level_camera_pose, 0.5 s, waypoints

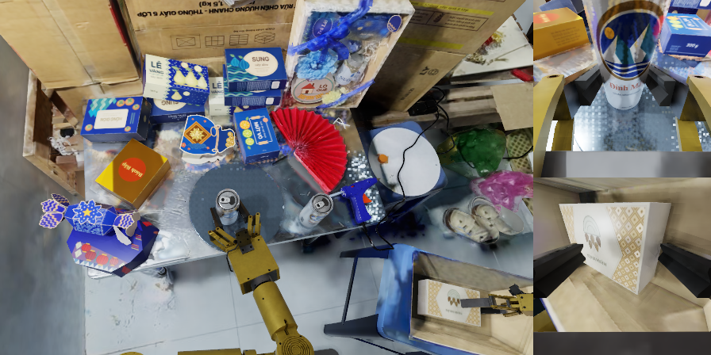R 678 940 11, -66 76 -2, 75 65 -15, 90. L -2 798 234, -33 50 80, 92 -1 38, 52. Camera 850, 11 92 37, 99 -12 0
R670735253434576498575565485090 L500700308467550580592499538052

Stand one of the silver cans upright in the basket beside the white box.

R670735253434576498575565485091 L501689308467550580592499538046
